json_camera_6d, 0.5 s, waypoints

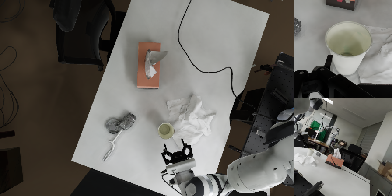R 135 225 1135, -24 -76 60, 96 -28 2, 88. Camera 1269, 0 -5 -100
{"arm": {"position": [0.135, 0.225, 1.135], "rotation": [-0.153, -0.580, -0.800, 0.958, -0.285, 0.023], "gripper": 0.088}}

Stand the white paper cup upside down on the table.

{"arm": {"position": [0.123, 0.222, 1.129], "rotation": [-0.169, -0.561, -0.810, 0.953, -0.302, 0.010], "gripper": 0.088}}
